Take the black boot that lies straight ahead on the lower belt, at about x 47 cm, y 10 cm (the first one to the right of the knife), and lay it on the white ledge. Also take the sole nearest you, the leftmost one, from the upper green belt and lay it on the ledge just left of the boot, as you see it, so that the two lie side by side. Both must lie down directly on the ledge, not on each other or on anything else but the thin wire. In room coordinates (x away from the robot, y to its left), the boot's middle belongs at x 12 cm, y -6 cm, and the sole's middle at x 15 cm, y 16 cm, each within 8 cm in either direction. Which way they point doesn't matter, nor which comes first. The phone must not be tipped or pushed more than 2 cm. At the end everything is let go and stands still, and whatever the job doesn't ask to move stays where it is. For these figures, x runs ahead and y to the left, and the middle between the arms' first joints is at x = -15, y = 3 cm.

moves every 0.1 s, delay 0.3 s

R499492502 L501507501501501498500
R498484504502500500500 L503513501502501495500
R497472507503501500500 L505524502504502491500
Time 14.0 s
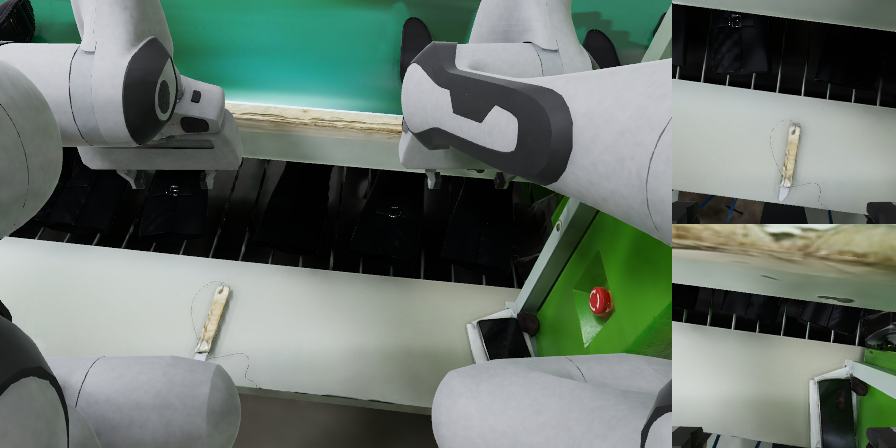C550 R549632373499600501600501502078e559550257 L448634374499600502600501501079e448550257

R496468507504501499500 L506529503505502490500
R496468507503500499500 L506529504505502490500
R497469508503501499500 L506528504504502490500
R498469509503501499500 L506527504505502489500
R497466510503501499500 L506530504505503489500
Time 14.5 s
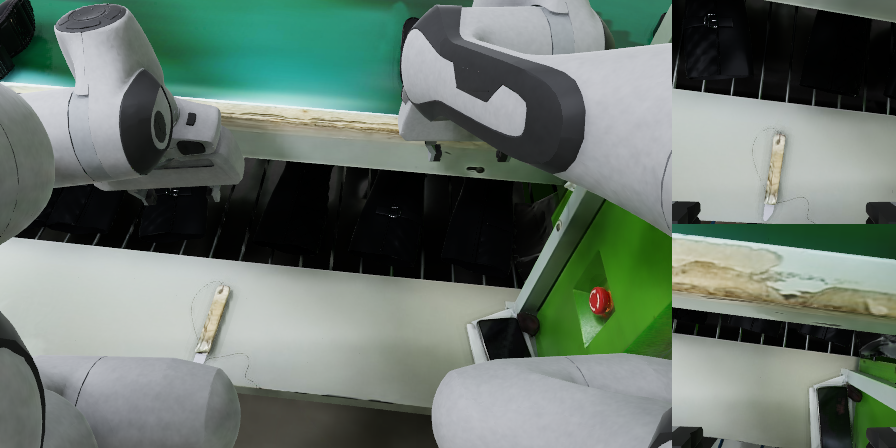C550 R548621377499600507600501501078e559551255 L449643375511599508599489498078e445549260

R498479505 L504520502503502493500
R499483513502501500500 L505518505502499493500
R499483522504502499500 L506520508502497491500
R499478526505503499500 L506527507502497490500
R499485528504504499500 L505524508501495492500
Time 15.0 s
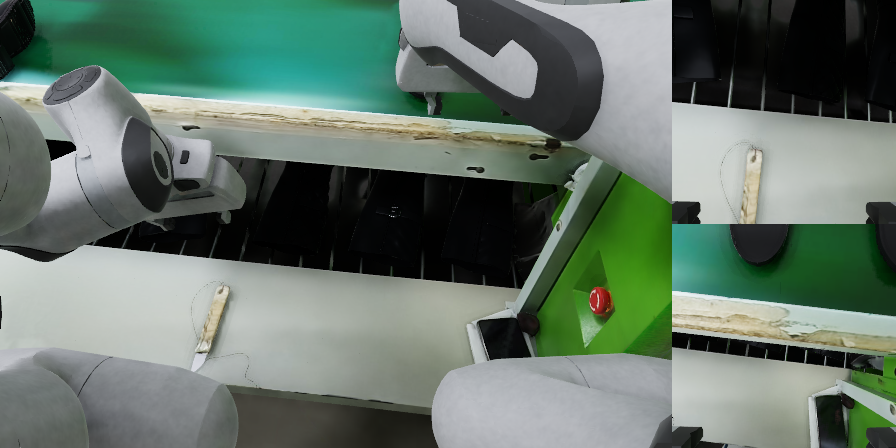C550 R546606381499599512600501500078e558551255 L452656376527595515596473493078e439546270

R500491532505504499500 L506517510500493492500
R500493537505504499500 L505517510499493492500
R500495523503503499500 L502513507499496495500
R501494522503503499500 L503513508499494495500
R500493527505504499500 L504515510498491492500
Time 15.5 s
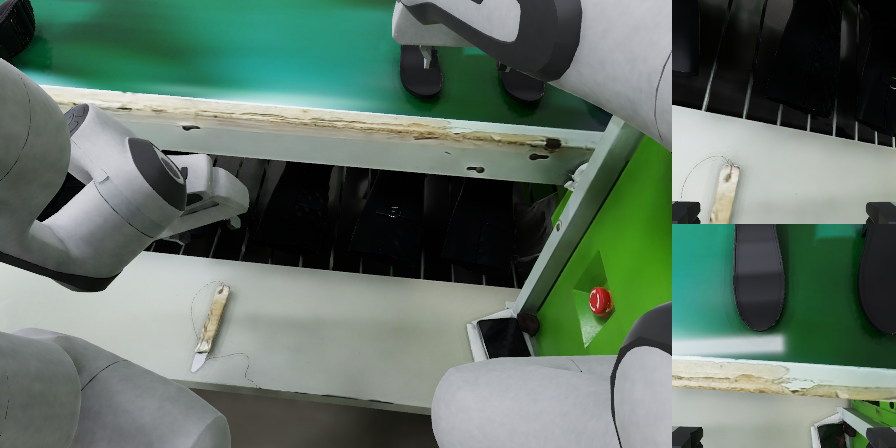C550 R545598395501598522600500494078e557547264 L455667380540589519591459502078e435544285

R500493535505504499500 L505520510498492492500
R500496529503503499500 L507523514498491491500
R500495521503503499500 L507525515498488488500
R500496510 L507528517498487488500
R500500504 L508527518497487490500
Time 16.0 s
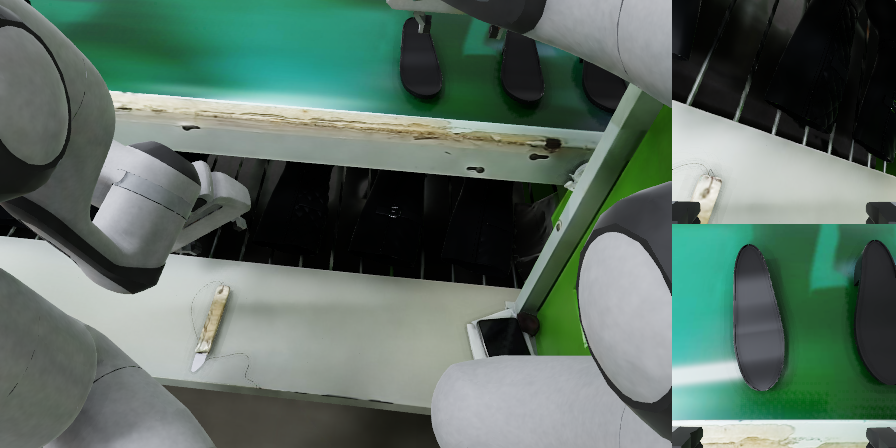C550 R545595410503596529599500488078e555544274 L457675384549584523584447516078e440544301

R501501500 L511523520498486494500
L512522522498485497500
L514519524498484501500
L513515523498486503500e520513518
L511510517498489503500e512509511
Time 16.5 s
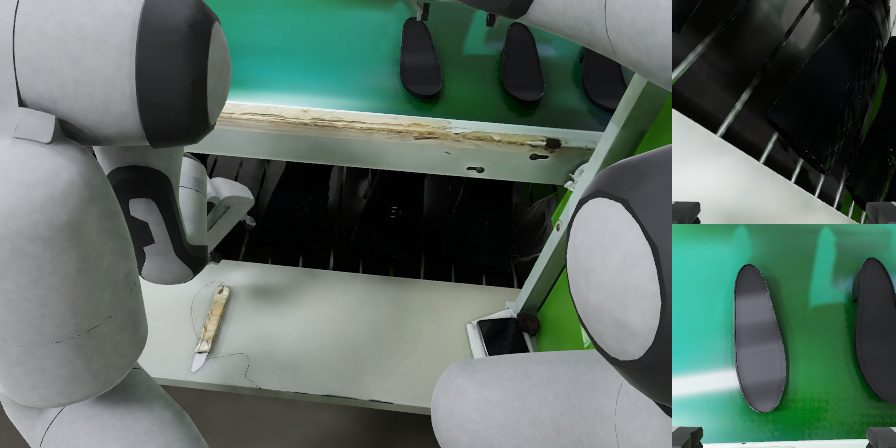C550 R545593413504595531599500486078e555544278 L461688392556576533566436539078e458550321

L507507513498491502500
L504508511499493502500
L507508511499494502500
L506507509499494502500
L503504507499495502500
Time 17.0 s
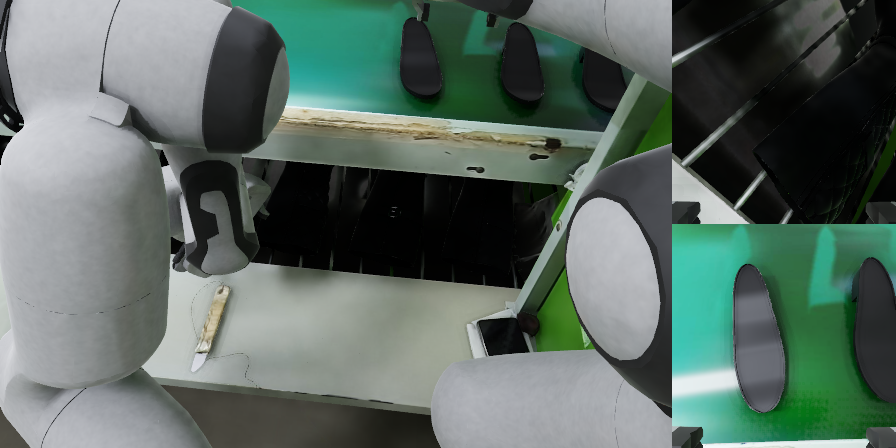C550 R545593413505595531599500486078e555544278 L466694402545579541558439554078e467555329

L502503505499497501500
L504504505499497501500
L503505506499497501500
L504505506499496502500
L503503504500497501500
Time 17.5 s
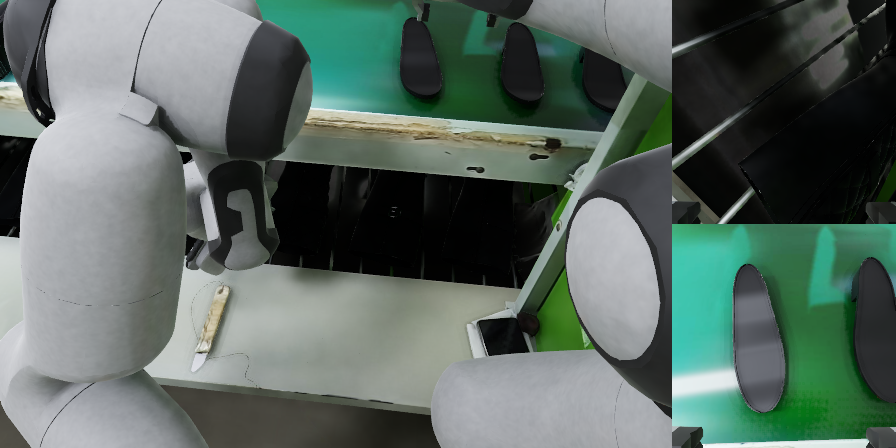C550 R545593413505595531599500486078e555544278 L468696405540581543554442560078e471558331

L502502502
hold
hold
hold
hold
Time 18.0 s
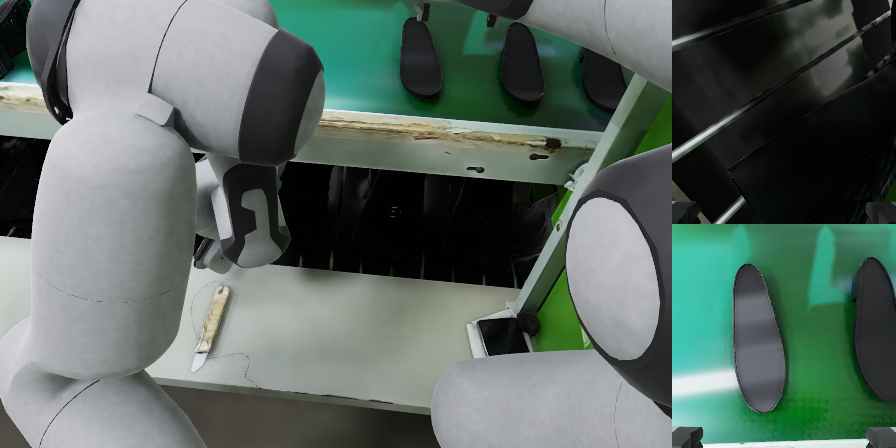C550 R545593413505595531599500486078e555544278 L469697407537582544553443563078e473560333

L501505503499502500500
L503508504499503500500
L503509505499503500500
L502505502
L502503502500502500500
L502504502
L503506503499503500500
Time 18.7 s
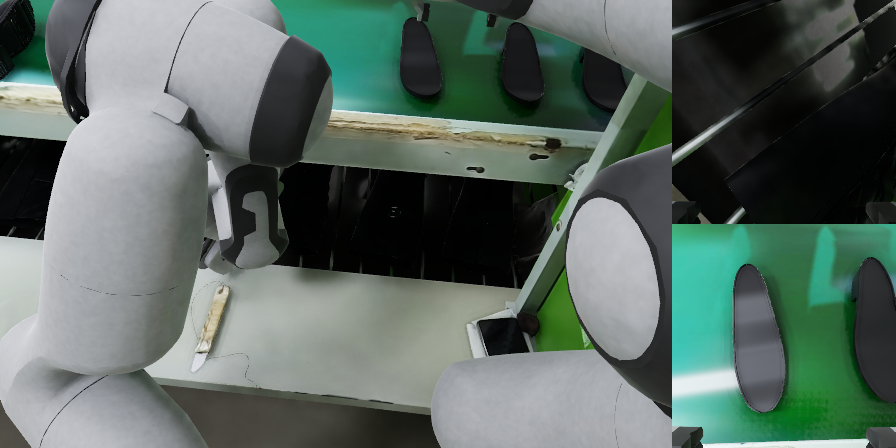C550 R545593413505595531599500486078e555544278 L470700408538582542555443561078e475562335

L503507504499503501500
L502504503
hold
hold
hold
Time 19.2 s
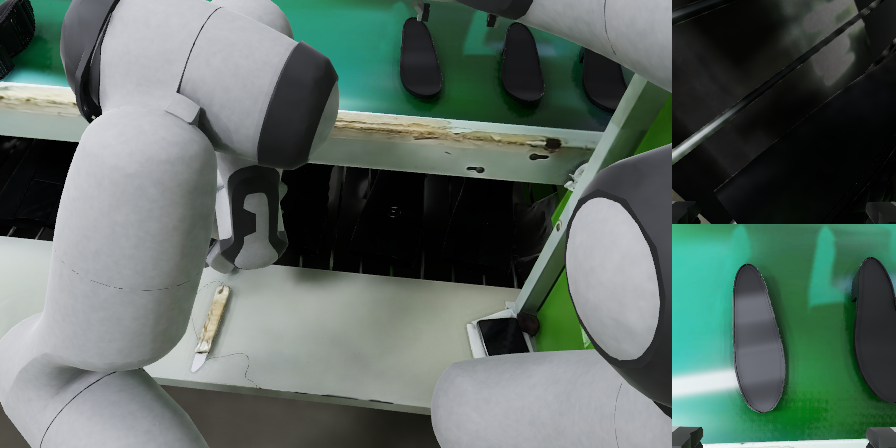C550 R545593413505595531599500486078e555544278 L471703410539583540558444559078e476564337

hold
L500500500
L500501500
L500502500
L500503500
L500503500
L500503500
L500503500
L500504500
L500504501
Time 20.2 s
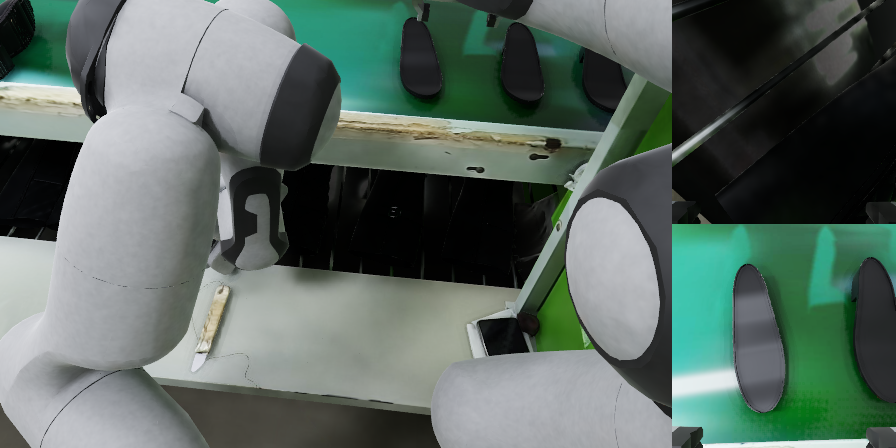C550 R545593413505595531599500486078e555544278 L471704409539583540558444560078e477564338

L500503501
L500503501
L500500500
hold
hold
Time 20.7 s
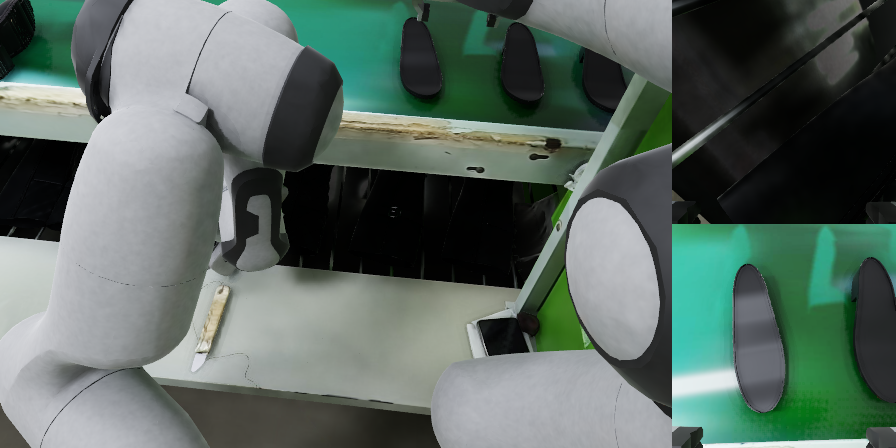C550 R545593413505595531599500486078e555544278 L471705410539583540558444560078e477565338

hold
L502500502
L504500504
L506500506
L507500507501499500500
L506495506505500498500
L506490507509500497500
L503486507511500495495
L500483505512500495495
L500485502512501495490
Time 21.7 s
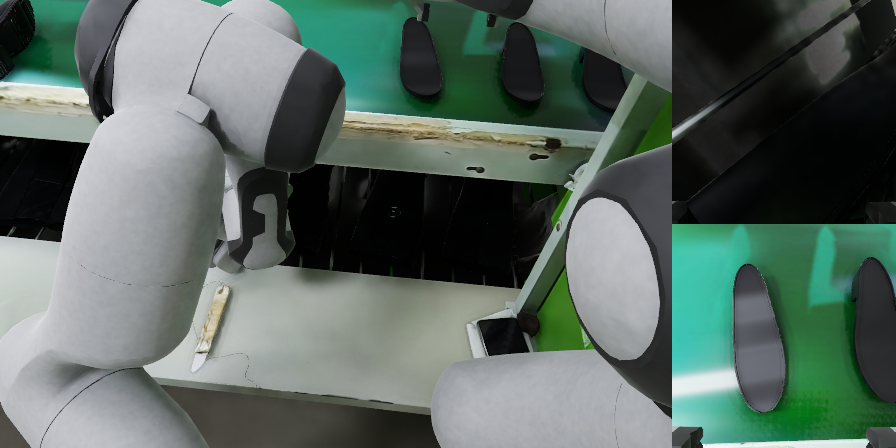C550 R545593413505595531599500486078e555544278 L474704411541580543557440557078e477565338

L501489499512501496500
L500489499513501495490
L499488500513501495500
L499488499513501495478
L499488499513502495482
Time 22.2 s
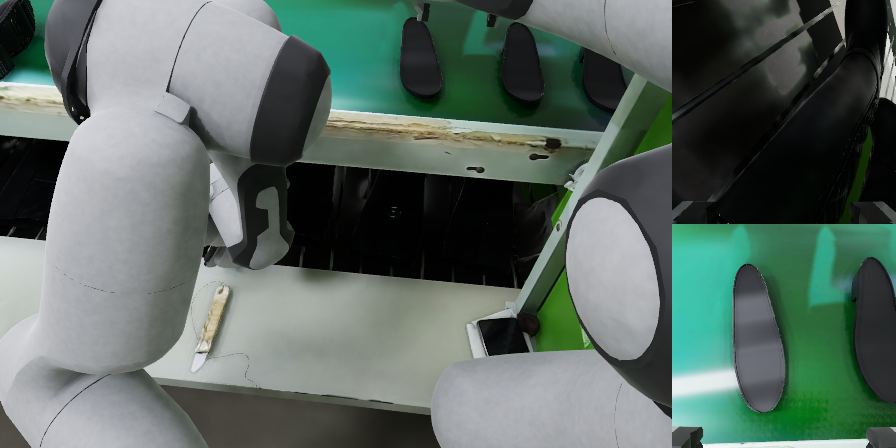C550 R545593413505595531599500486078e555544278 L474697413547566558552426542063e474562336

L499489500511502496489
L497491500508501496500
L498494500504500498500
L500498500
hold
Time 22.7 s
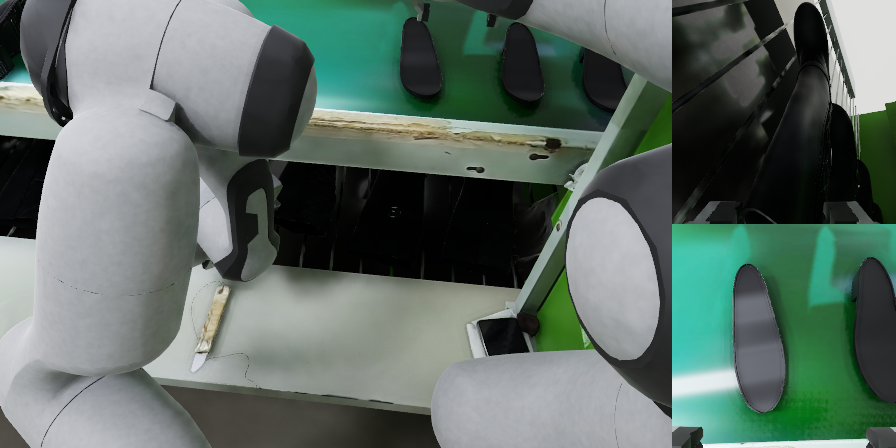C550 R545593413505595531599500486078e555544278 L474692413554549569547415523037e471560335

L501498501
hold
hold
hold
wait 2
L501499501501500499500
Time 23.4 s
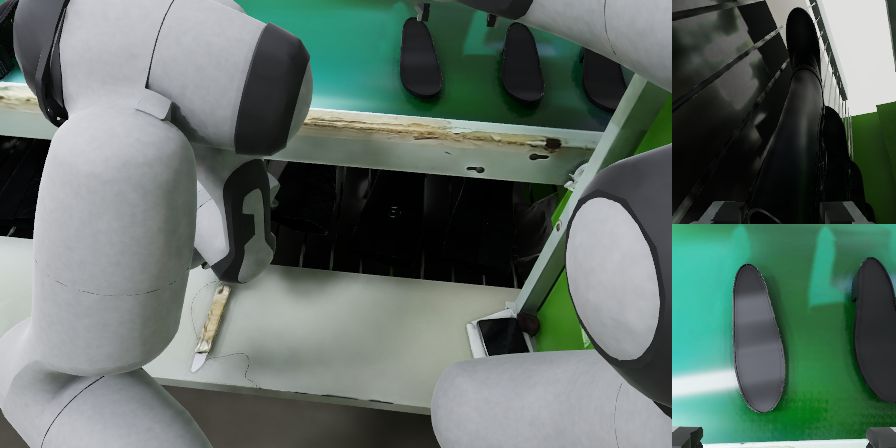C550 R545593413505595531599500486078e555544278 L474691412554546570546414521035e470560335

L501498502
L501497503502501497500
L500496504503502495500
L500496504504502494500
L499497503503502494500
L501498503501501495500
L502499505499501496500
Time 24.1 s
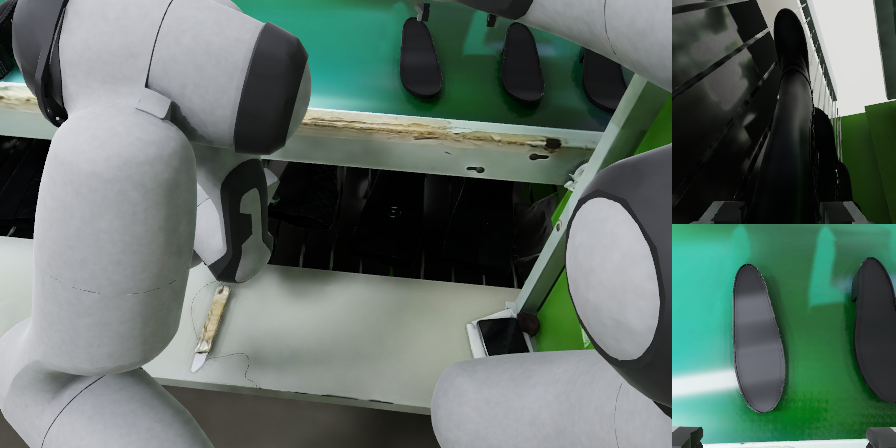C550 R545593413505595531599500486078e555544278 L474689414557541571542411517035e470560335

L502500506498500497500
L502500506498501497500
L500501502
hold
hold
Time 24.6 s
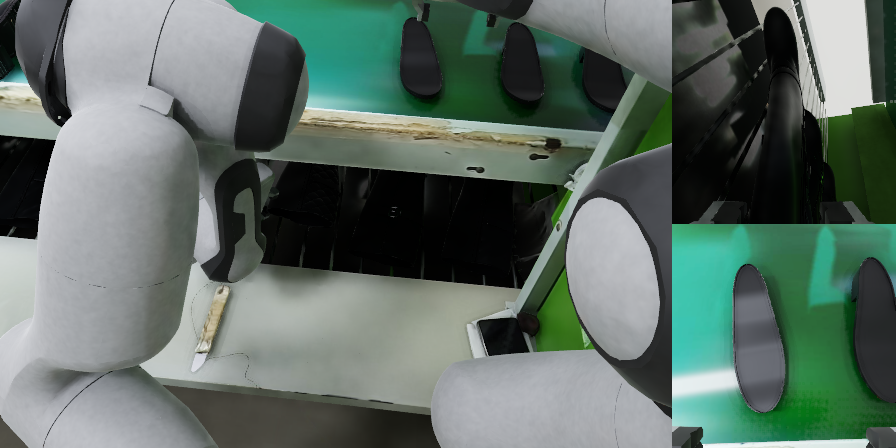C550 R545593413505595531599500486078e555544278 L475688416561536571535408516035e469561337

hold
hold
hold
hold
hold
hold
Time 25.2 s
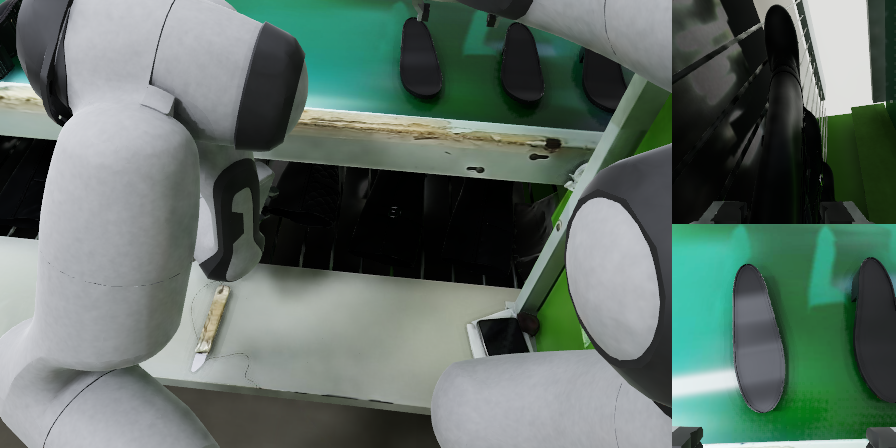C550 R545593413505595531599500486078e555544277 L475688417561536570535408517035e469562338

R500503493498499501500
R499506486497499501500
R499510474495499502500
R498512467495499502500
R499511469495499502500
R499511471495499501500
R498512469494498502500
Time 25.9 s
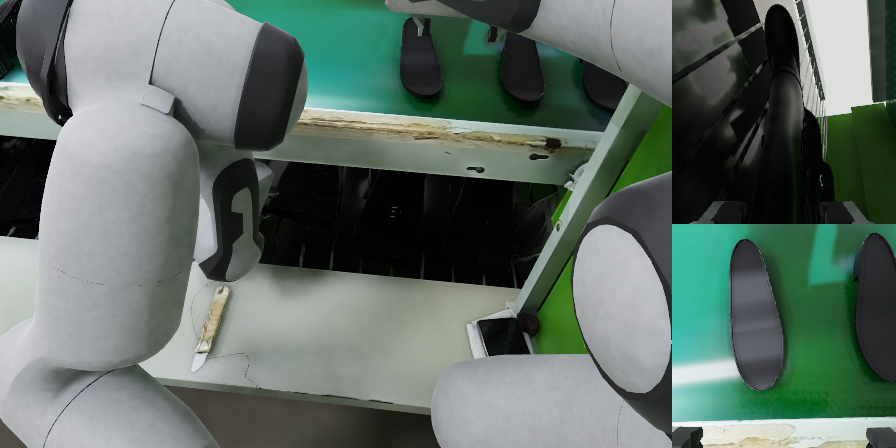C550 R545597406503597526599500487078e555544274 L475688417562536570535408517035e469562338

R498513466494498502500
R499507478496499502500
R499510480496500501500
R498516477495501502500
R498519471495502502500
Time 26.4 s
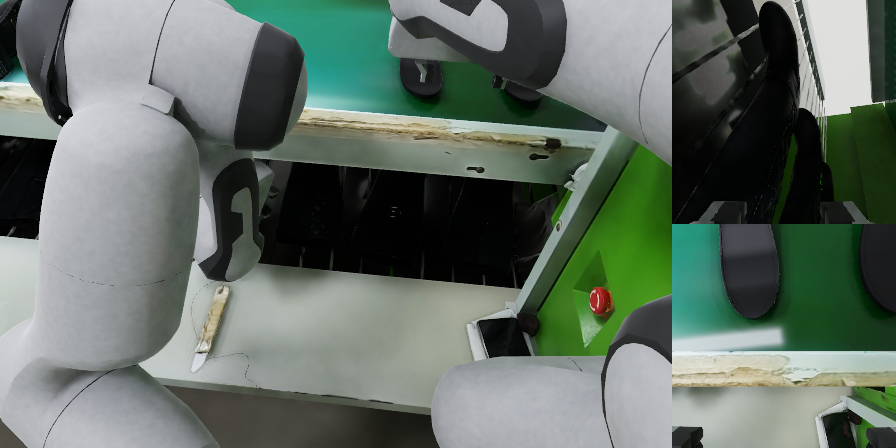C550 R545603391501599516599500488078e556548262 L475688417562535570534408516035e469562338

R497522477497505502500
R497529485498508502500
R496532490498509502500
R497531492499510501500
R497530492499511501500
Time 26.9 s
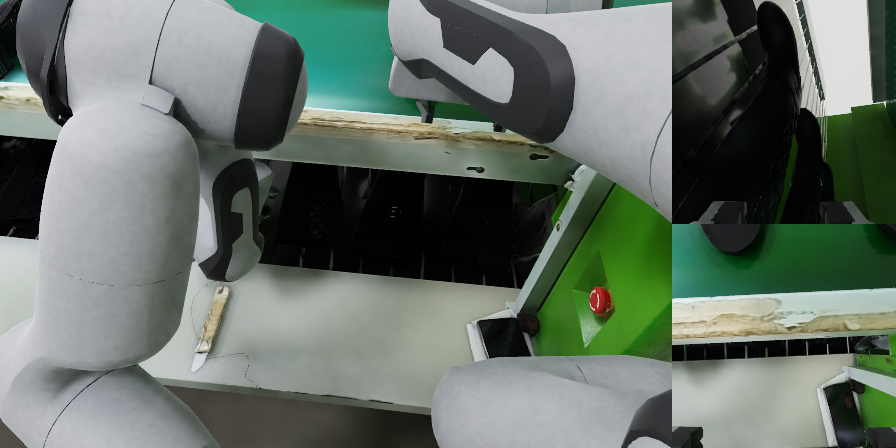C550 R545613379500600509598502482078e556550256 L475688417562536570535408517035e469562338

R497534493500511501500
R498521497500506501500
R497520498500506501500
R497525496499510502500
R497537494499512502500
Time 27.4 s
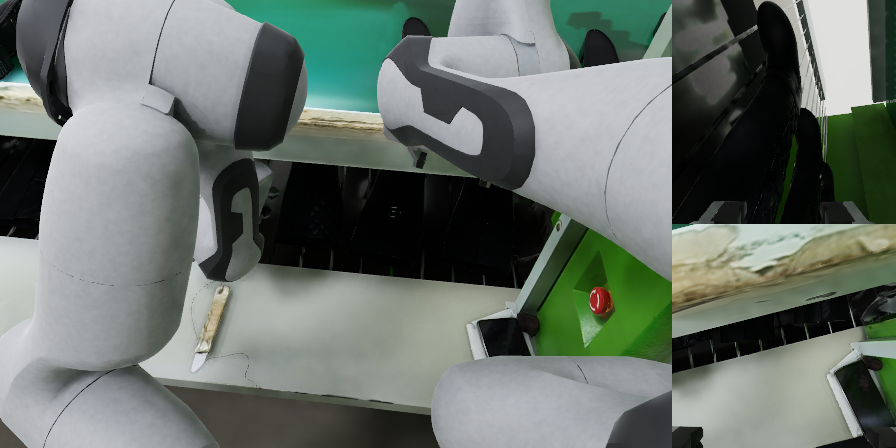C550 R544630375500600506593502464078e554550256 L475688417562536570535408517035e469562338

R498522497500507501500
R496519499500506501500
R495525498500510501500
R495538496500511501500
R493537499501511502500
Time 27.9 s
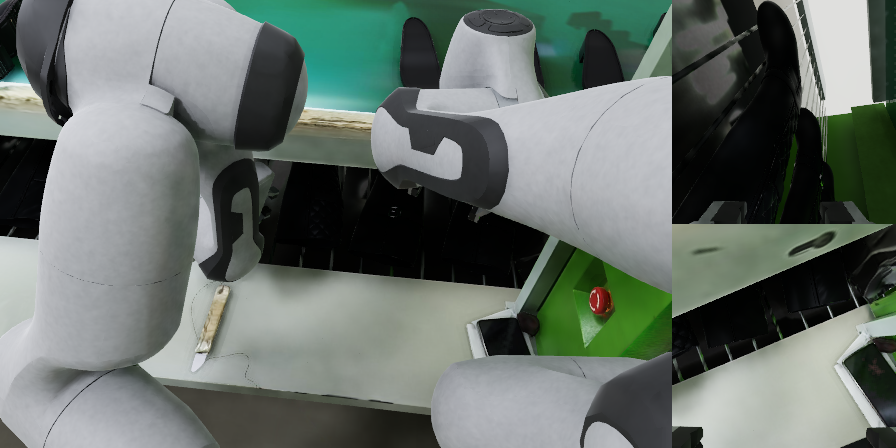C550 R543642373499600506586504450078e553549259 L475688417562536570535408517035e469562338

R490532501501511503500
R489533502501511503500
R488534502502511503500
R487534503503510503500
R486534504502510503500
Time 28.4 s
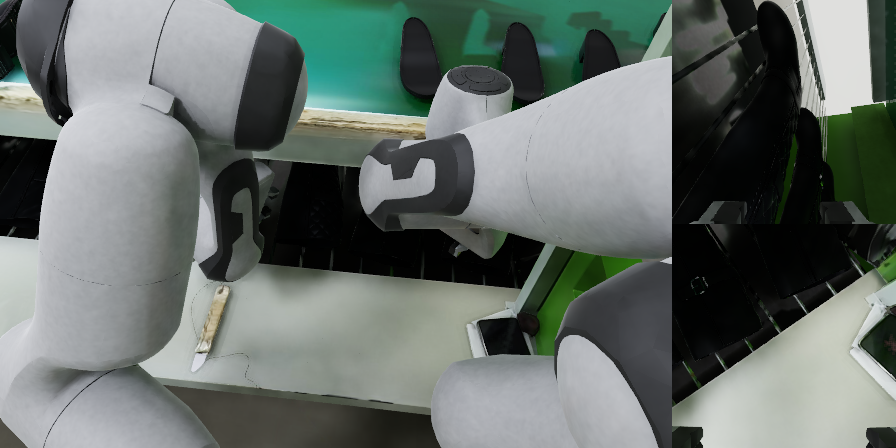C550 R540659372497600506574506433078e551546270 L475688417562536570535408517035e469562338

R491520503501506502500
R491519505502506502500
R489523506503509502500
R485535505503509503500
R485533513504508504500
